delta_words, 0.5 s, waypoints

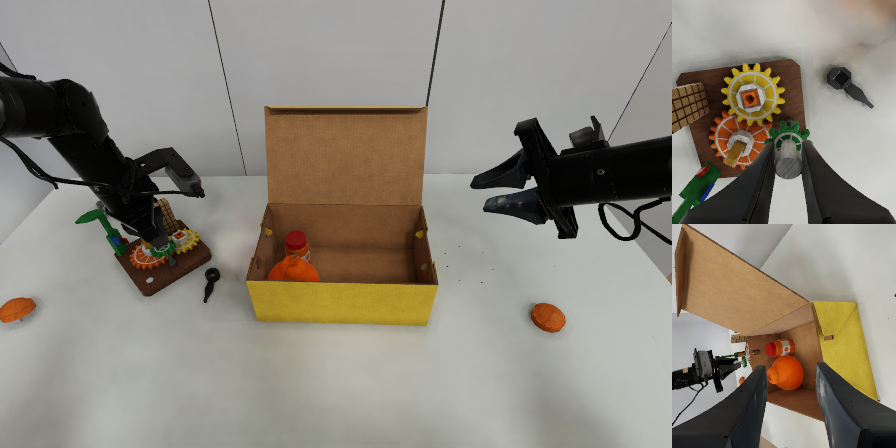R 195 294 372, -67 55 50, 54 82 -19, 35. L -292 398 405, 12 99 8, 62 -1 -78, 18. Camera 491, -1 68 73, 100 2 0

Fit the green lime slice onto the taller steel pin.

R left 1 tipaway 0 close 1 L right 3 down 5 near 1 tipaway 0 close 18
